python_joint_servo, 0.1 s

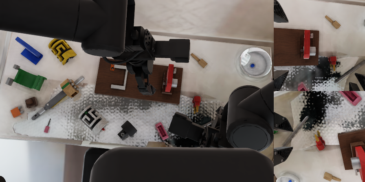R joints -105 -22 150 -139 -116 27 -69, 245 -191 71, 38 -18 -91, 88 -23 42, 35. L joints 82 152 63 -113 74 48 -8, 351 5 94, -1 -31 -95, -100 1 1, 100. Camera 135 36 855, 21 2 -98, 9 -100 0
right.servo_j([-1.830, -0.380, 2.618, -2.432, -2.023, 0.473, -1.200])
right.gripper.move(0.035)
left.servo_j([1.437, 2.655, 1.094, -1.964, 1.298, 0.838, -0.133])
left.gripper.move(0.100)

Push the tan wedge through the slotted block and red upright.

right.servo_j([-1.862, -0.344, 2.628, -2.424, -1.966, 0.544, -1.143])
right.gripper.move(0.032)
left.servo_j([1.405, 2.494, 1.048, -2.067, 1.217, 0.771, -0.167])
